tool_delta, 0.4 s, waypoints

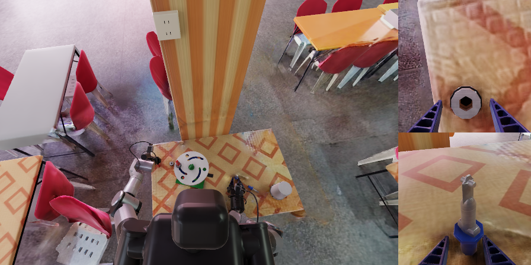R 239 1302 331, 7 25 97, 100 0 -7, 37. L -360 1295 479, 0 87 50, 100 0 0, 53. Camera 1314, -2 88 48, 100 2 0

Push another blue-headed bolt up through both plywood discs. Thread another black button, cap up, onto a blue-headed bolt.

R499501501499500501463 L501500501500500500447
